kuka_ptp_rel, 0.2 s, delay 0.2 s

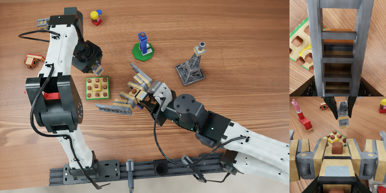R joints 54 64 30 9 0 6, 214 39 177, 54 74 -40, 77 -62 -12, 31. L joints 0 117 98 -75 11 -48, 374 221 111, -6 -17 -98, 76 -65 7, 31. Camera -4 50 883, 31 -1 -95, -7 -100 -1

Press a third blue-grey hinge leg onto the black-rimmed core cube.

R: PTP_REL {A1 2.80, A2 3.08, A3 -1.52, A4 3.58, A5 2.36, A6 -3.49}
R: GRIP(15.3)
L: PTP_REL {A1 -0.17, A2 -5.15, A3 -4.90, A4 -1.00, A5 3.00, A6 -0.59}
L: GRIP(15.8)
